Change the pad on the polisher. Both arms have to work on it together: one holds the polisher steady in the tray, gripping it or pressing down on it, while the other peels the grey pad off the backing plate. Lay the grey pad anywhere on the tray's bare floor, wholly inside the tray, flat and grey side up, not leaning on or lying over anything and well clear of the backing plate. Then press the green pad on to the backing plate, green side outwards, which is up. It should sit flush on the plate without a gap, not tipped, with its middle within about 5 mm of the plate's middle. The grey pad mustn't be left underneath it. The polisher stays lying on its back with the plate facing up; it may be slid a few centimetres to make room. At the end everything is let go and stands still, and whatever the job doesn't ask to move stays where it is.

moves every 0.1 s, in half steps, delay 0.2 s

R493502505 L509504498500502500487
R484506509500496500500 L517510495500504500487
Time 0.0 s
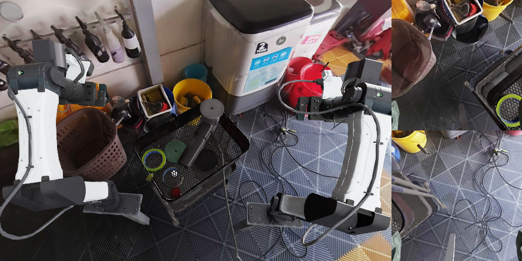C561 R597639345502588547600500495098 L420641357503588547600499495098

R465514520498492500500 L541522490500506500493
R447522532498488500500 L560526486504508501500
R437526540498486500500 L571526482506510501500
R436528546498488500500 L571524484508508500500
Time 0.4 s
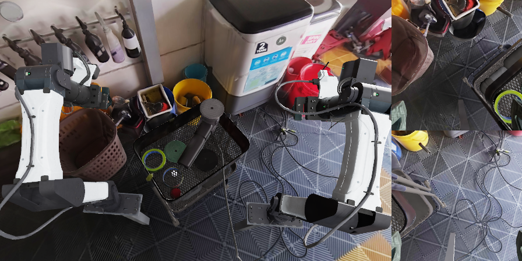C561 R593640346501588547600500499098 L425645355505590544600499491086

R438528547498490500500 L567524489508506500500
R460518535 L542514496508500500500
R460518535500496498500 L543514499508498500500
R454518538502494498500 L550516496508500500500
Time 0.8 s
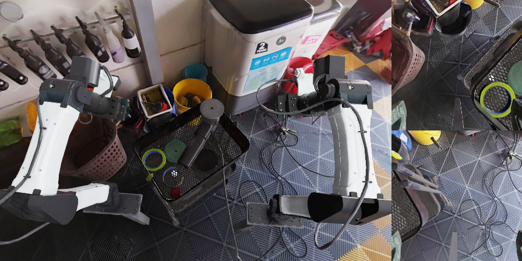C561 R582645352495590544600501509098 L438651351510590542598499480086

R436524544500488498500 L567526489506504499500
R450522537500492500500 L550518494506502499500
R451522539500492500500 L548518495509500498500
R449520541500492500500 L552518496509500498500
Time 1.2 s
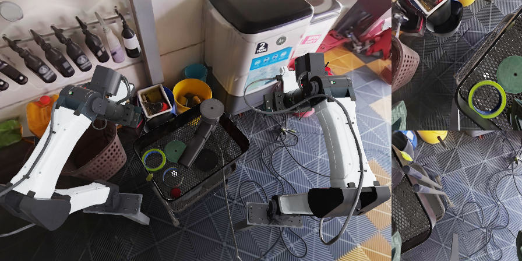C561 R573648356493590542599500516098 L448657349511591541597499474086

R436522544500488498500 L567526491509504498500
R447516538502490498500 L552516496507502497500
R449508541504490501500 L551520498507500497500
R446504544506490501500 L555524499506500499500
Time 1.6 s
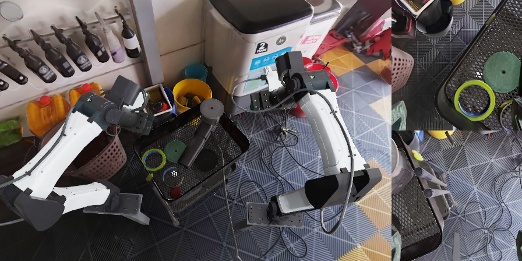C561 R565654361491592538597500522098 L458662346514590540595500469086

R433508550506488501500 L571536494504504501500
R443510540504490501500 L556528497
R443512540504490501500 L553526500505500497500
R443508541504488501500 L557526499507502497500
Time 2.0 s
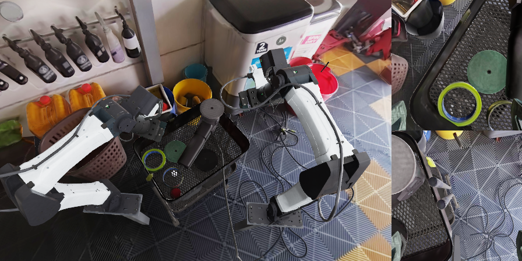C561 R556657366489592537596500530098 L468667343515591540593500463086

R431510549504486501500 L571534494505504497500
R443510540502488500500 L558526497504504499500
R441514537502488500500 L557528499505502497500
R437514538502486500500 L560528498507502497500
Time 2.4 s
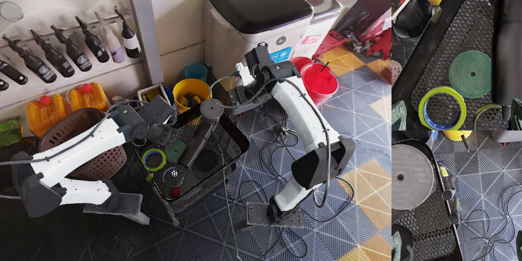C561 R547660372487593535593500536098 L477673341517591539591500458086

R423516546502482500500 L571538494504506499500
R417524548500480500500 L571546494504506499500
R420528545498480500500 L562546498504502499500
R427526536498482500500 L551540500505500497500
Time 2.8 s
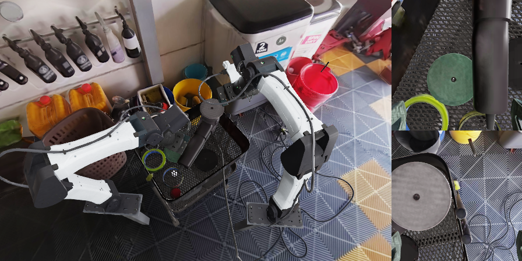C561 R537663378485593534591500542098 L487679338519591537589501454086

R438524524498484500500 L542536504505500497500
R448522516498486500500 L531532506505498497500
R457520510496488501500 L523530507505498497500
R464518509496490501500 L519524506505498497500
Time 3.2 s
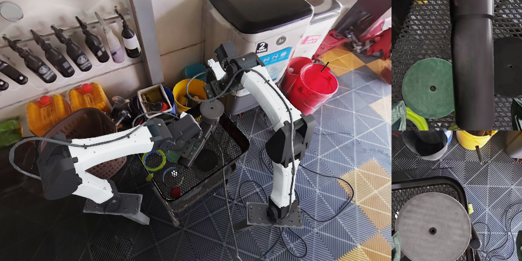C561 R527668385483593533587499549098 L495687337520591537587501451086

R473514505496492501500 L513516507505498497500
R475514501496494499500 L511514506504496499500
R476514499498494502500 L509514506
R476516499498494502500 L507518504
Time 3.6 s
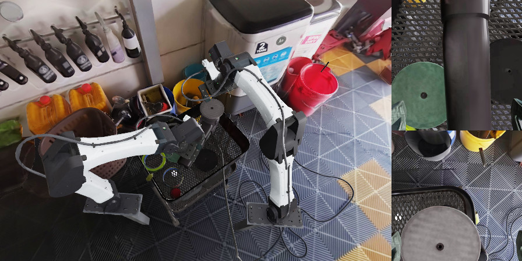C561 R523670387482593532586499551098 L497690337521590537587500451086

R475518501 L505520503
R477518503 L503516505
R477520503 L503512505
R478516506 L503510505
